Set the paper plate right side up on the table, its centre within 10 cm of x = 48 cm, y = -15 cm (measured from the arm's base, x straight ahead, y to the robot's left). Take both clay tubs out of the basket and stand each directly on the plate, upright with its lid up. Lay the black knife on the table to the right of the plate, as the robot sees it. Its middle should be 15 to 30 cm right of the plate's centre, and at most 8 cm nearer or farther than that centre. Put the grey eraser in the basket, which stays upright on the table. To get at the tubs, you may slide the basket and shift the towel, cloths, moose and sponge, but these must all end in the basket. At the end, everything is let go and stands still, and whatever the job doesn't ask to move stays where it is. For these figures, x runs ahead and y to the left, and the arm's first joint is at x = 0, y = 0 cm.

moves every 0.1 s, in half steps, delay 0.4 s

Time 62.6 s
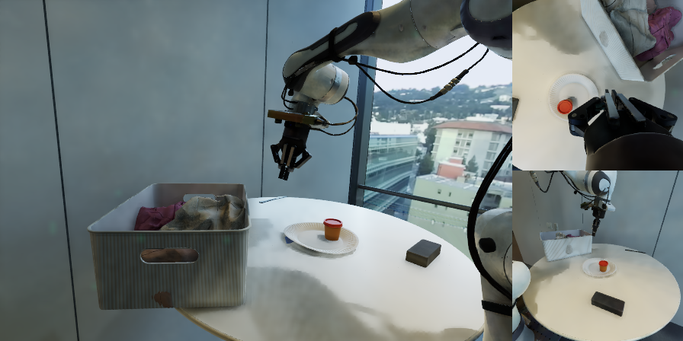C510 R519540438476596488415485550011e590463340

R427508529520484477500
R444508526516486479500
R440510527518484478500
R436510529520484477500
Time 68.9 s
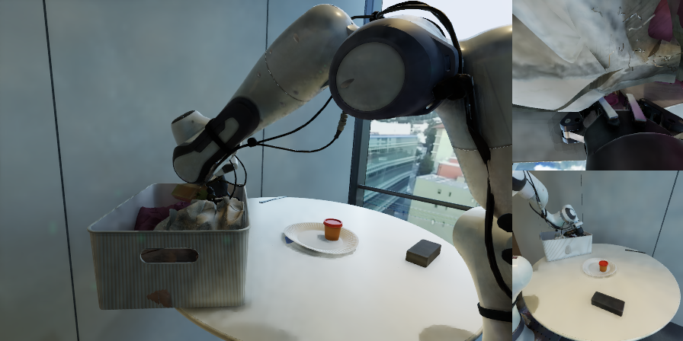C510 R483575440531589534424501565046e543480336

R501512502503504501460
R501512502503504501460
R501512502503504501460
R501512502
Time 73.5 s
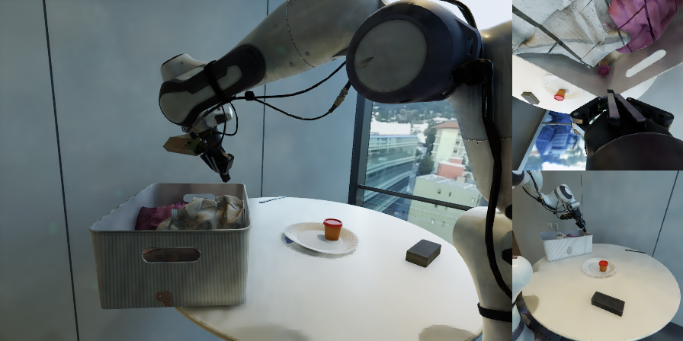C510 R478542439529588537422499562012e550475336

R487524500477450512500
R487524500477450512500
R488524499478450511500
R489526501478450511500
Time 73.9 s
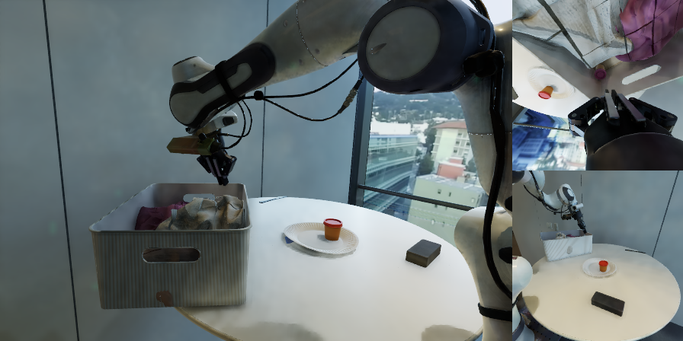C510 R476545440518592534411501545011e553474338

R488544504484460508500
R488562504487470506500
R489582505492482502500
R492596506494490501500
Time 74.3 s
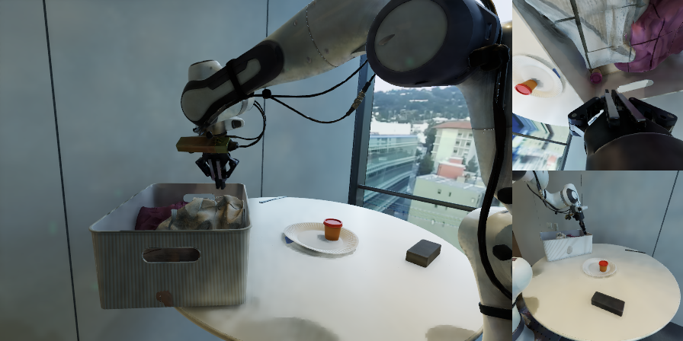C510 R474549440506596527402500521011e557472340

R494580510
R495582513
R494580514
R495574513
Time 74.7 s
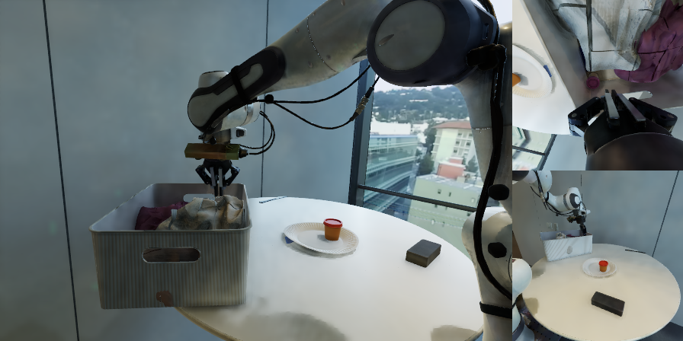C510 R472557439500597522400498509011e557473341

R500560509505512497500
R505548502511526495500
R508532494514540493500
R513522491519546488500
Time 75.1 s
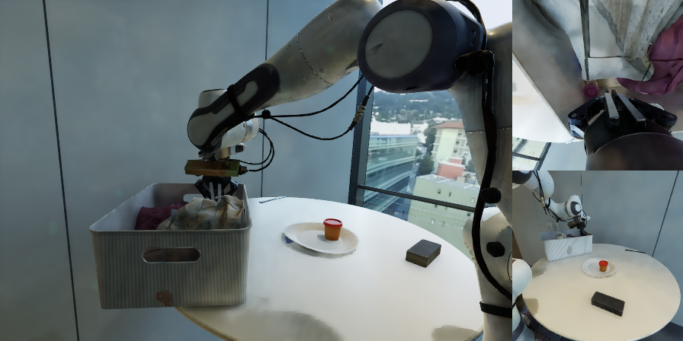C510 R472568439500598522400498508011e554474342

R513514498517536489500
R520510504519538488536
R526508507518540487536
R527508509516534488533
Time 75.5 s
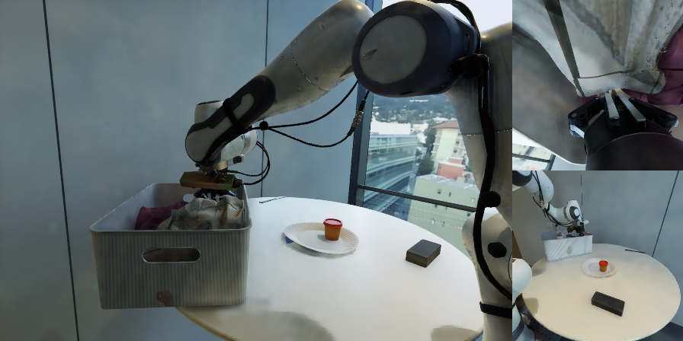C510 R472573436504597525402498522011e552475341

R529508508517538485523
R529508508519544484514
R531508509521552483500
R529508508522554482500
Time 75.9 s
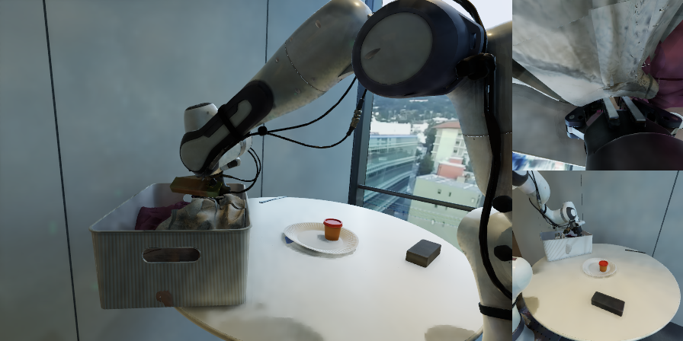C510 R473574435510595530407498538034e551475338

R521510510519540484500
R512510514515526486500
R508508516512516488500
R508506516510510488500
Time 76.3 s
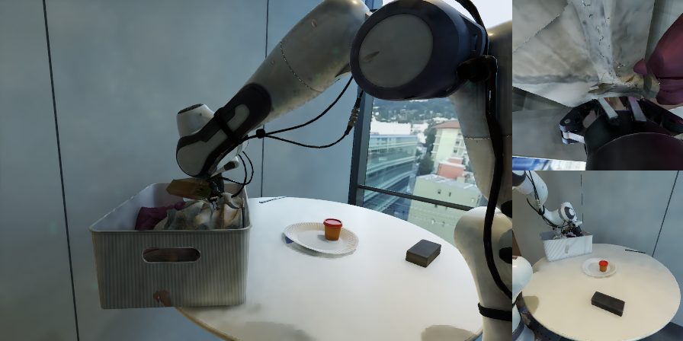C510 R476574434519593532417498556048e549476336

R507504514510508488500
R506502513508506489500
R502502513506504490500
R500504509505502493500
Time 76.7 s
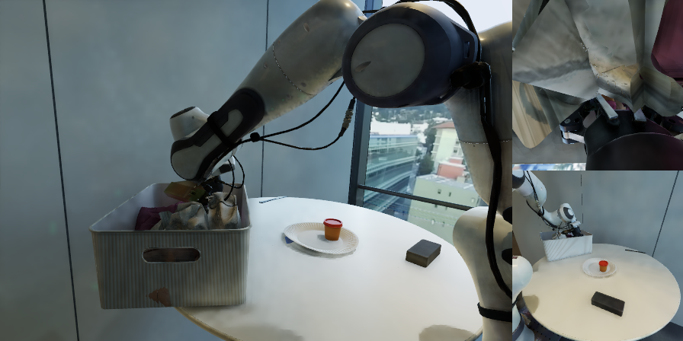C510 R477575434523592533422498563048e546478335

R498504505
hold
hold
R502496499
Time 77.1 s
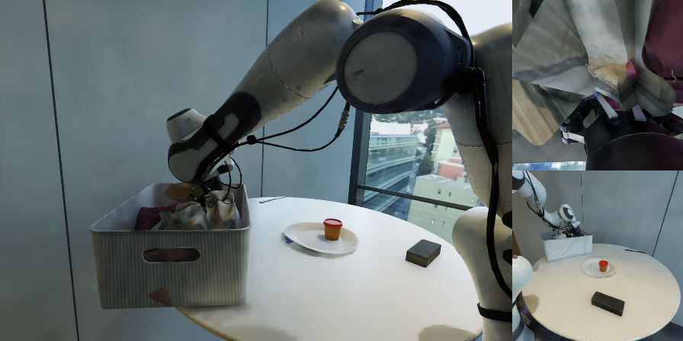C510 R478575435528590535424499565048e544479335

R503494501
R503492501
R502494499
R501494497
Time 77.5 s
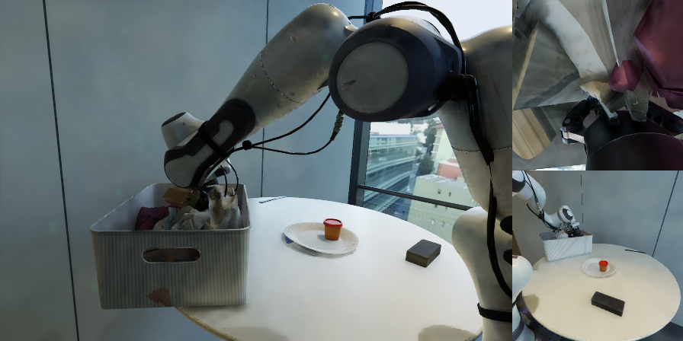C510 R477576435530588536424499565048e542481334

R501494497
R501496497
R501496497
R503496496
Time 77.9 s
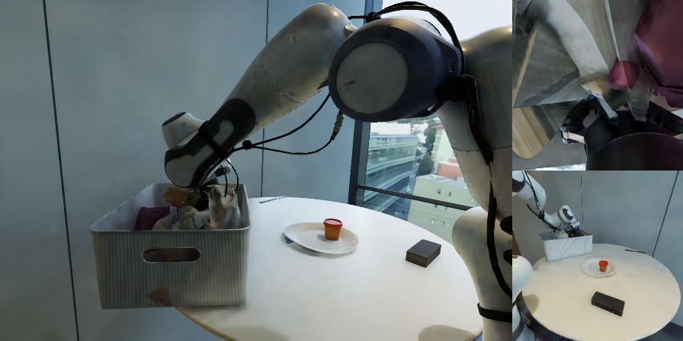C510 R478576436530588536424499565048e542481334

R503498496
hold
hold
R501504497
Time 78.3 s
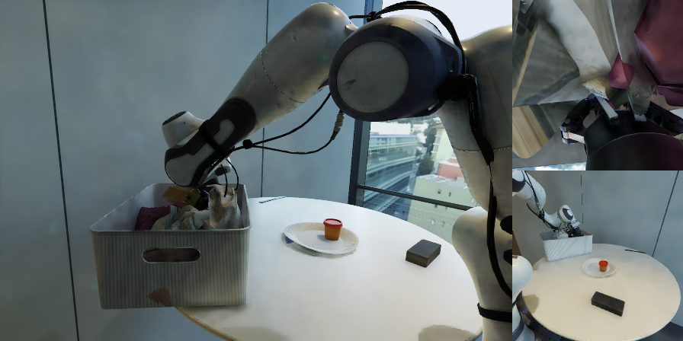C510 R478575436529589536424499565048e543481334

R501504497
R501504497
R501504497
hold
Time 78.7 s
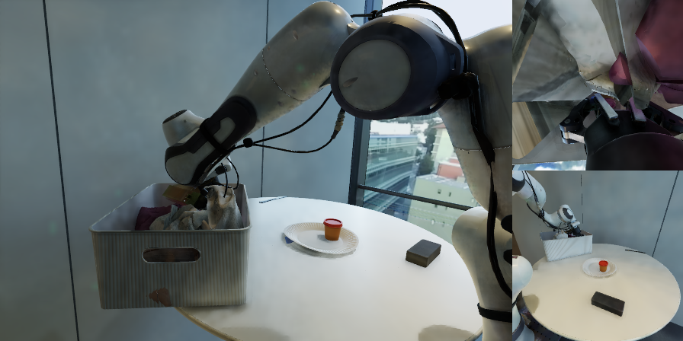C510 R478575436529589536424499565048e543480334

hold
hold
hold
hold
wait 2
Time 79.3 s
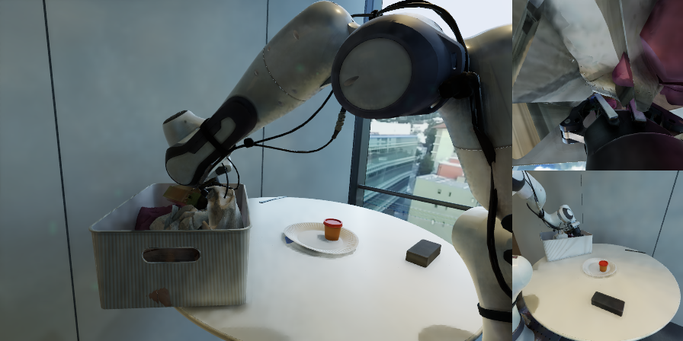C510 R478575435529589535424499565048e543480334

R507502505500502500500
R512502507
R518502514
R520502519
R515500517
R513498518
R511498517
R509496518
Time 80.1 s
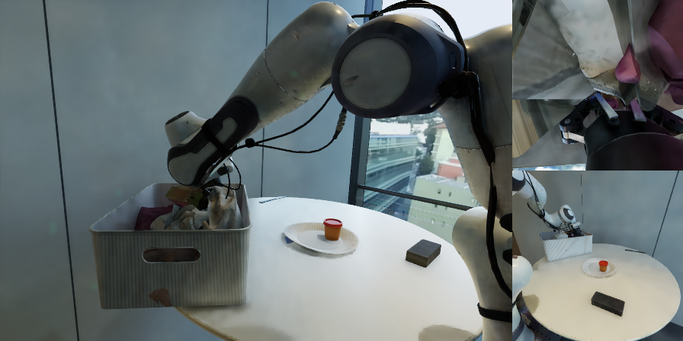C510 R480576436530589534425500566048e544480335

R509496518
R510496520
R512498519
R512498519
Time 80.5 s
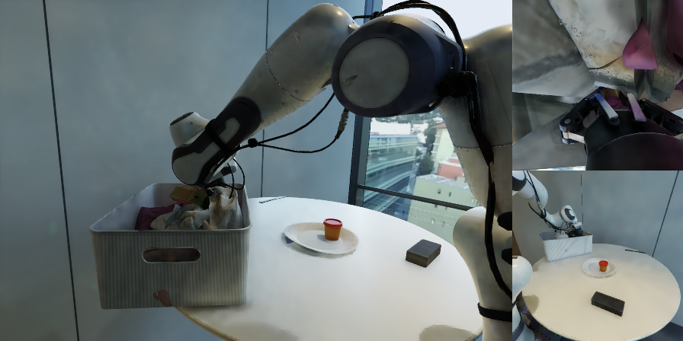C510 R482576438530589534425500566048e544480336

R511498517
R510498515
R511496513502502499460
R510496511502502499460
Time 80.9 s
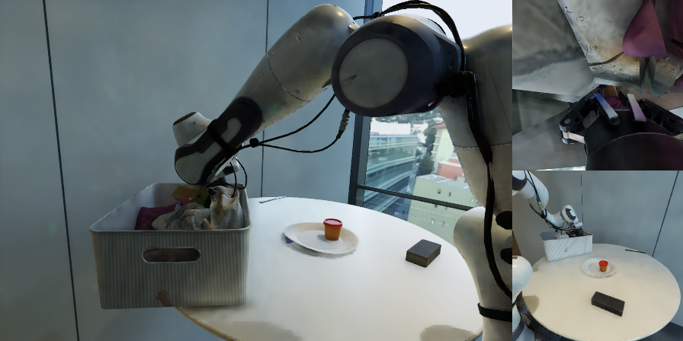C510 R483576439529589534424500566048e544480336

R510498511502502499460
R507498510502502499463
R507496510502502499468
R504496509502500499468
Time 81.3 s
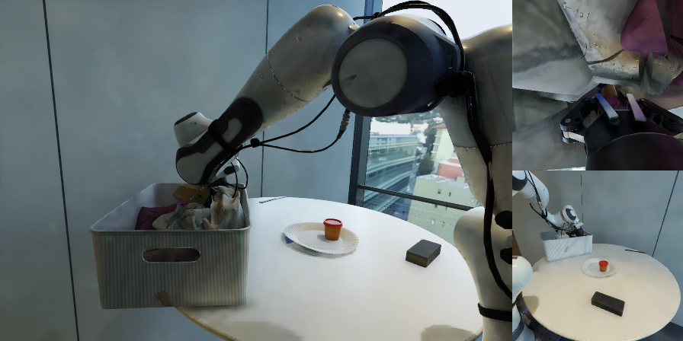C510 R483576440529589534424500565034e545479336

R504496507502500499468
R501498506
R500498504
hold
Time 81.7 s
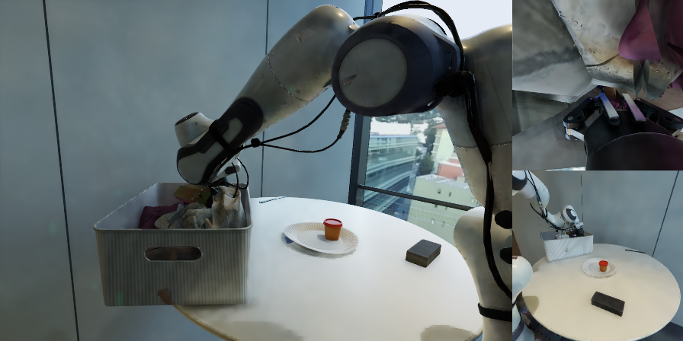C510 R484576440530589534425500566032e545479337

hold
hold
hold
hold
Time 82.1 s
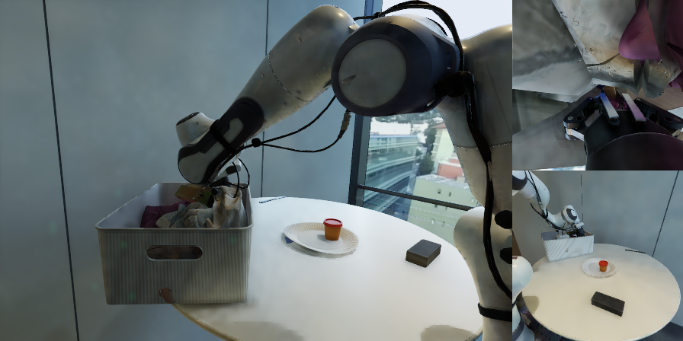C510 R484575441530589535425500566031e545479337

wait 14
R497502499500500500518
R497502499500500500518
R497502499500500500518
R499502498500500500511
R498502496
R498502496
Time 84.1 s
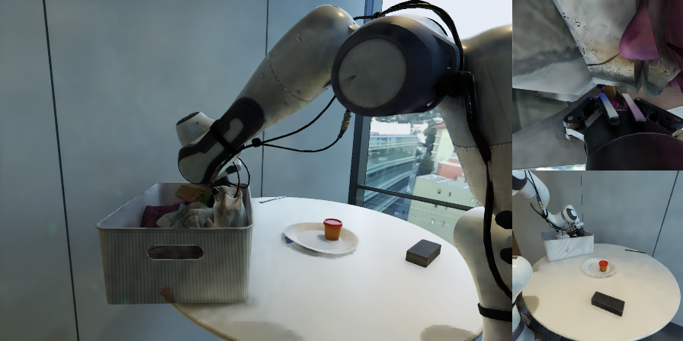C510 R484575441530589535425500566038e545479337

R498502496
hold
hold
hold
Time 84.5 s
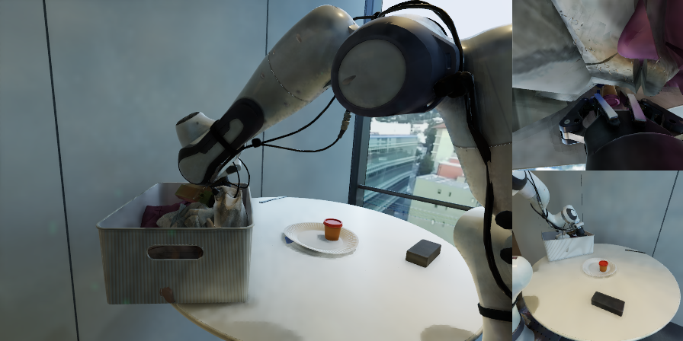C510 R484575441530589535424499565050e545479337

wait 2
R503500501
R504498503
R507496505
R509496509
R508496507
R508496507
R507498505
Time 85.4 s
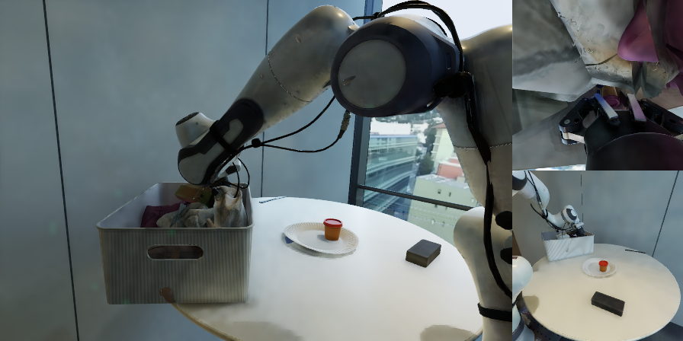C510 R484576441530589535424499565050e544480336

R506498504
R506498504
R506498504
R506498504
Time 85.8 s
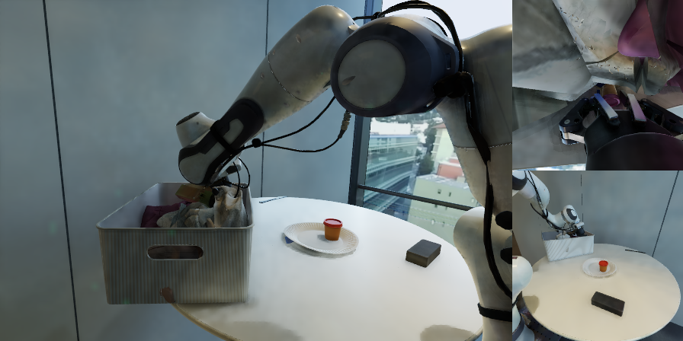C510 R484575442530589535425499566050e545479337

R504498503
hold
hold
hold
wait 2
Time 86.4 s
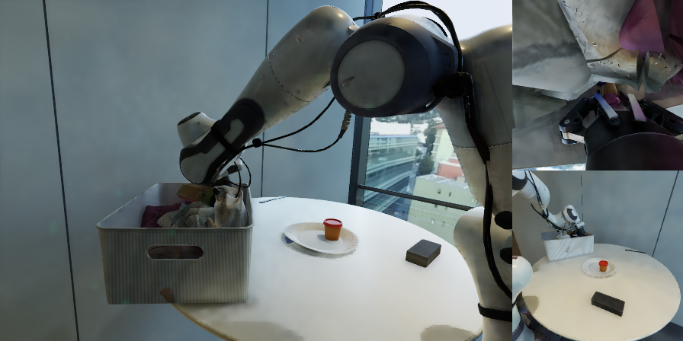C510 R485575443530589535425500566050e545479337

hold
hold
hold
hold
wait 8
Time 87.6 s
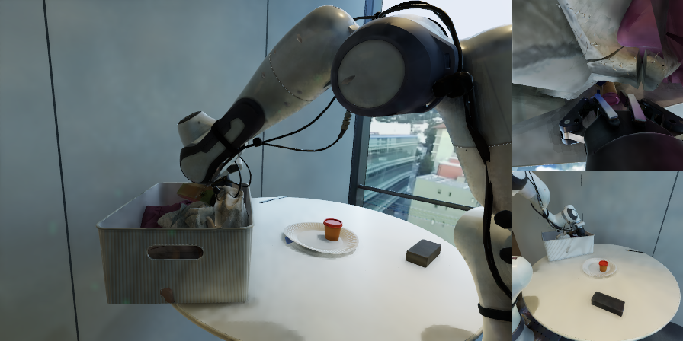C510 R485575443530589535424499566050e545479337

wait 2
R503500501
R504502503
R504502504
R505502506
R506502508
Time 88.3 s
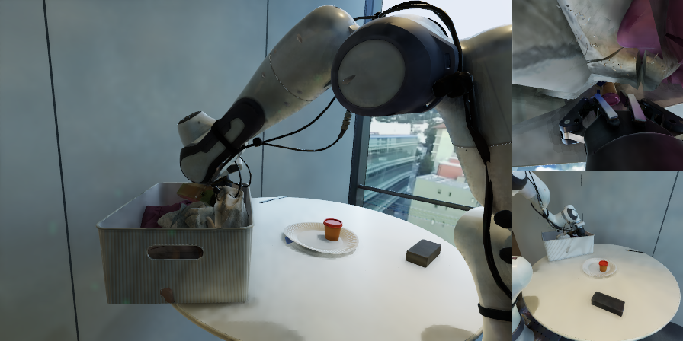C510 R485575443530589535424499566050e545479337

R504502509
R504502507
R501502506
R500502504500500500460
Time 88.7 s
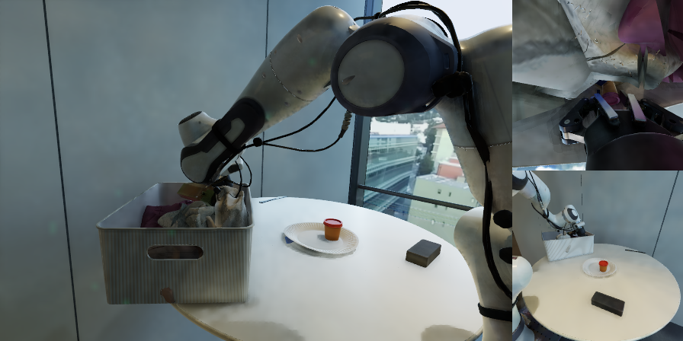C510 R486575443530589535425500566050e545479337

R500502504500500500460
R499502503500500500460
R499502503500500500460
R499502503500500500460
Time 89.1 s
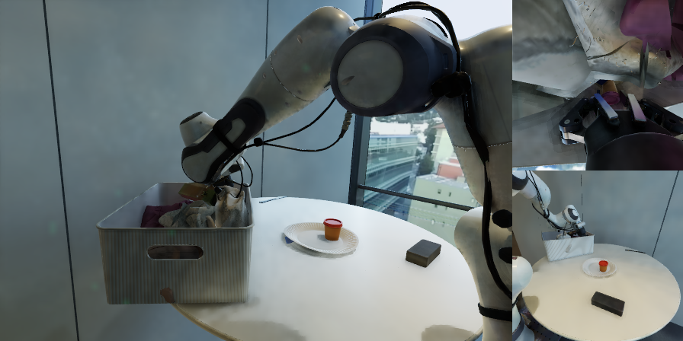C510 R486575444530589535425500566045e545479338

R499502503500500500460
hold
hold
hold
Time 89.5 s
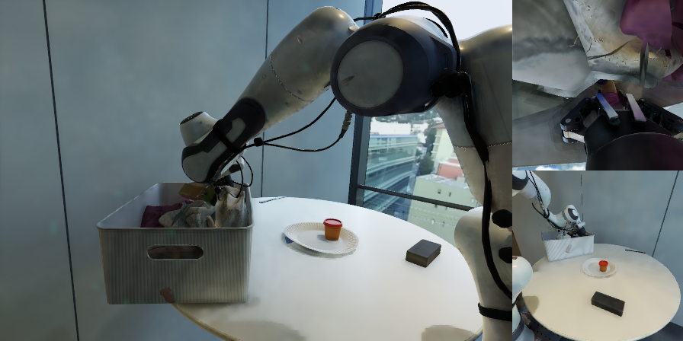C510 R486575444530589535424500566044e545479338

hold
R496494500
R495486498
R493468495
R489448492
R488430488
R490416485
R489396478
R489378474
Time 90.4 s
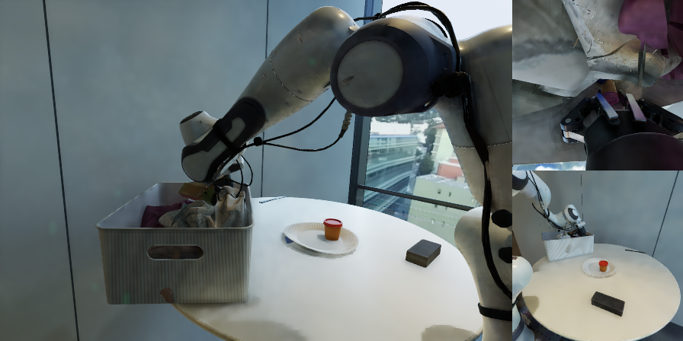C510 R485573444530589535424500566044e545479338

R493360477
R497348481
R503342487
R505340493
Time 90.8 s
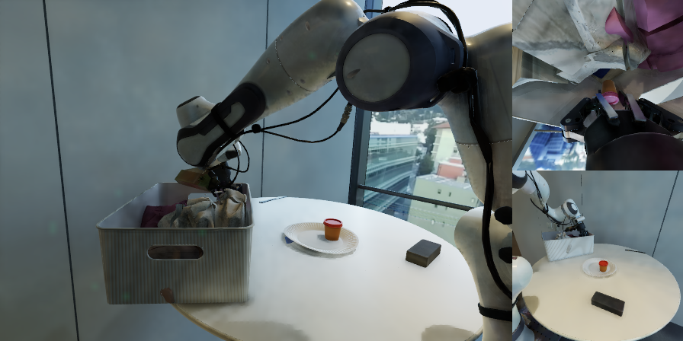C510 R483562442529590534425499566044e548477337

R507384496
R507430501504502496490
R508470503504502494490
R508490503504502494490
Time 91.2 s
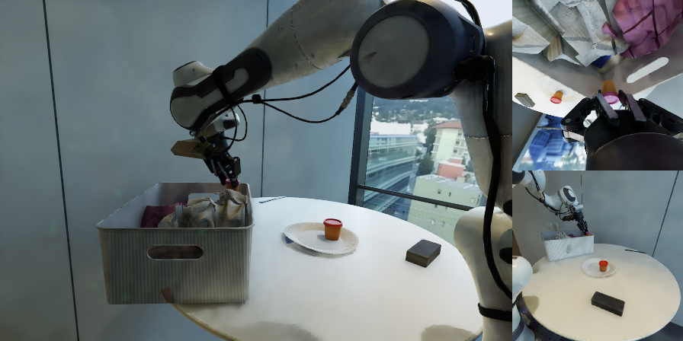C510 R482540440528590533424499566044e551475337

R505494502504500494490
R504494503504500494490
R503494501504500494490
R500494500
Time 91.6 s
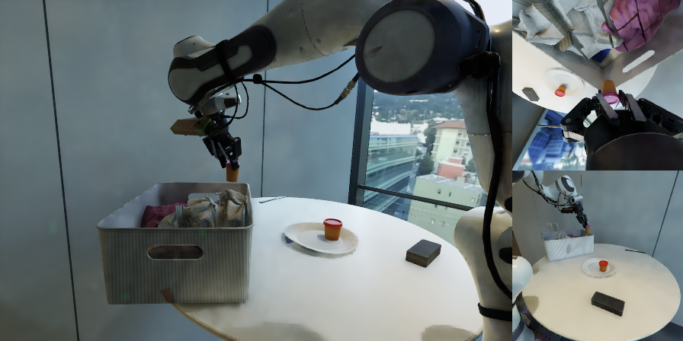C510 R482532440527590533425499566044e552474337

R498494501
R498496501
hold
hold
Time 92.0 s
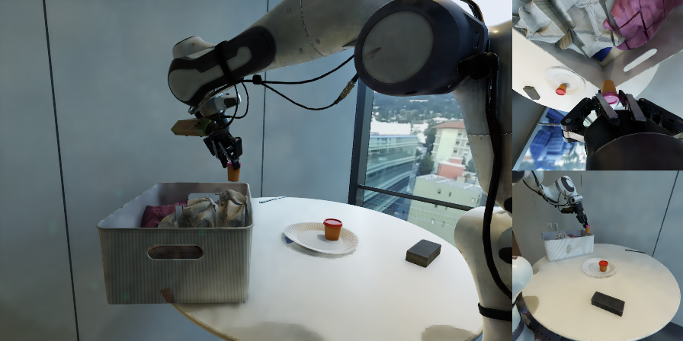C510 R483532440530589534425500566044e552474337

hold
hold
hold
hold
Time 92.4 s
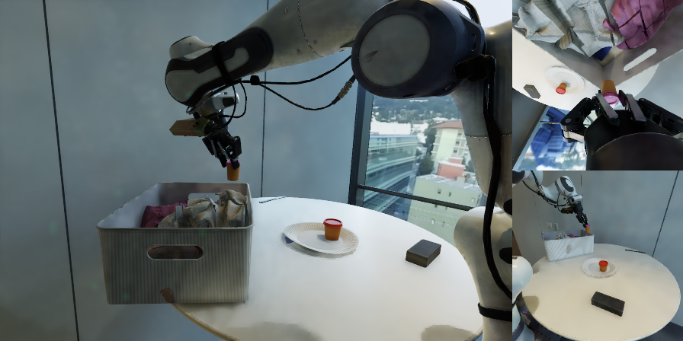C510 R482531440530589535425500566044e551475337

hold
R530502494
R559502489500496500490
R585504483498494501490
R572506478496494506490
R575510472496492511490
R578512468497492513490
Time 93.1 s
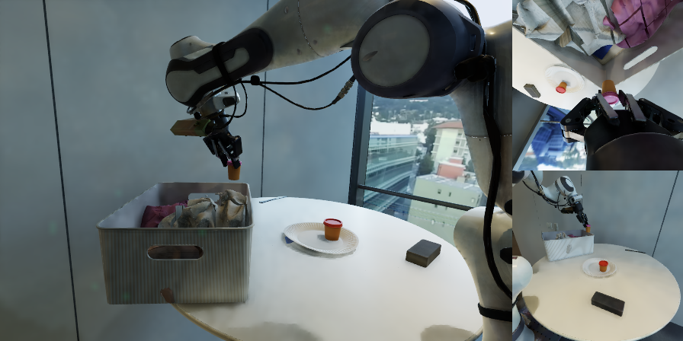C510 R485531441532588536425501566044e553474337

R587516464497492513490
R565518464495492513490
R565520464496492515490
R567520465498492514490
